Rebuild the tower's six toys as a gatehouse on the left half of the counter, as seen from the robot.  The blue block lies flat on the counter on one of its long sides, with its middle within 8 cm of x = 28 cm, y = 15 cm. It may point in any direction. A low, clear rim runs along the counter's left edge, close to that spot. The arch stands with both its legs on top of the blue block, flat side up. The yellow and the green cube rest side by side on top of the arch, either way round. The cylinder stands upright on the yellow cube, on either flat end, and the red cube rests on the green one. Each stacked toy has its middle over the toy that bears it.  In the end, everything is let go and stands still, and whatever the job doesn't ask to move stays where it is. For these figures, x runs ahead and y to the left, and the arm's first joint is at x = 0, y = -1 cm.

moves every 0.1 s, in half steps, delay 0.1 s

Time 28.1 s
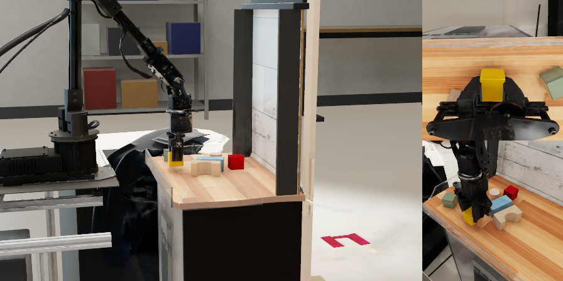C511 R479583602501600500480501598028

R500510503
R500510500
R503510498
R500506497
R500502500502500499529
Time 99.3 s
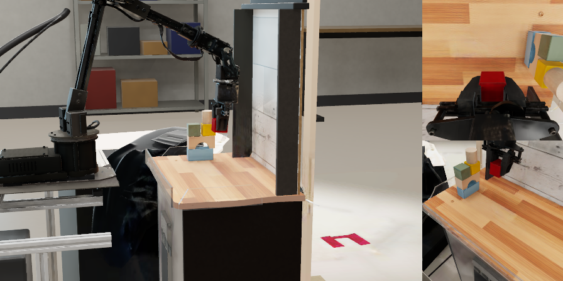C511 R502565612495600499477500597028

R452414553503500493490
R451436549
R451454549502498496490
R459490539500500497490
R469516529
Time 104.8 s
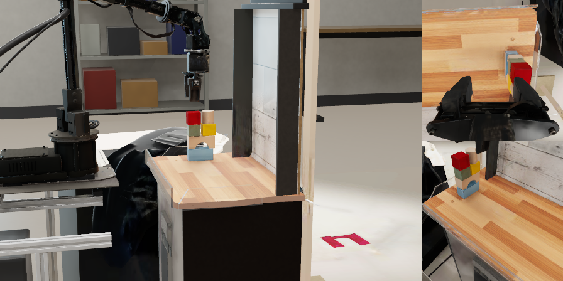C511 R488551615498600501482499598055

hold
hold
hold
hold
hold
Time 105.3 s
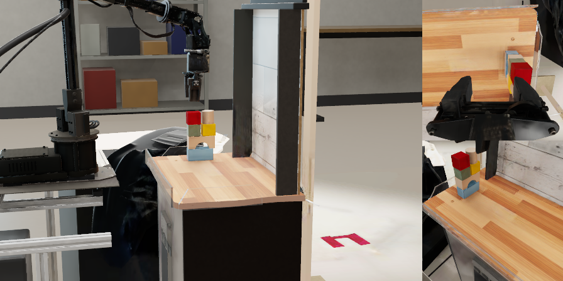C511 R488551615498600501482499598055

hold
hold
hold
hold
hold
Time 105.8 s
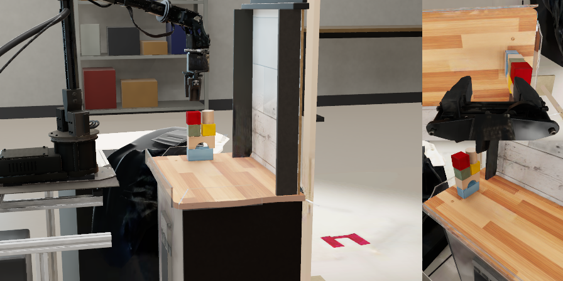C511 R488550615498600501482499598055

done
